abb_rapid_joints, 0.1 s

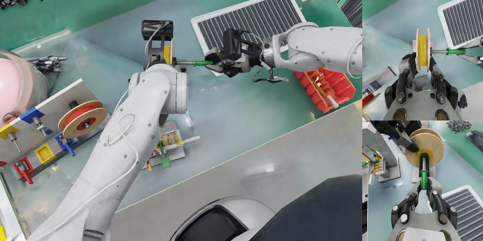R joints -14 -14 -16 -89 -29 -26 -19, 460 -278 129, 58 72 -38, 78 -63 0, 13. L joints 13 -96 -10 -64 25 28 -53, 508 -177 163, 46 -37 -81, -63 -78 0, 28. Camera 224 2 891, 20 -16 -97, -62 -78 0
T_ROB_R: MoveAbsJ [-13.9,-14.4,-15.9,-89.4,-29.1,-25.8,-19.2], vmax, fine, tool0;
T_ROB_R: g_MoveTo 13.4;
T_ROB_L: MoveAbsJ [13.3,-96.2,-9.8,-63.5,24.5,27.9,-52.7], vmax, fine, tool0;
T_ROB_L: g_MoveTo 28.2;

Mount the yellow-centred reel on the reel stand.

T_ROB_R: MoveAbsJ [-13.7,-15.2,-15.8,-89.2,-28.8,-25.5,-18.7], vmax, fine, tool0;
T_ROB_R: g_MoveTo 0.0;
T_ROB_L: g_MoveTo 0.0;
